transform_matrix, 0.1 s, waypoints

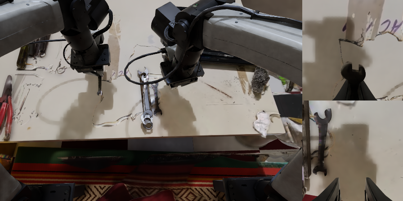R 308 -89 95, 2 2 -100, 26 -97 -1, 29. L 358 150 91, 3 -3 -100, 9 -100 3, 10. Camera 59 2 557, 39 -2 -92, -3 -100 1
right matrix: 0.966 0.258 0.020 0.308 0.257 -0.966 0.017 -0.089 0.024 -0.012 -1.000 0.095; gripper: 0.029
left matrix: 0.995 0.092 0.027 0.358 0.093 -0.995 -0.031 0.150 0.024 0.033 -0.999 0.091; gripper: 0.010

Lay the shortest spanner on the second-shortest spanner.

right matrix: 0.987 0.156 0.050 0.309 0.152 -0.986 0.063 -0.051 0.059 -0.055 -0.997 0.094; gripper: 0.023
left matrix: 0.998 0.054 0.027 0.357 0.056 -0.997 -0.053 0.178 0.024 0.054 -0.998 0.070; gripper: 0.000
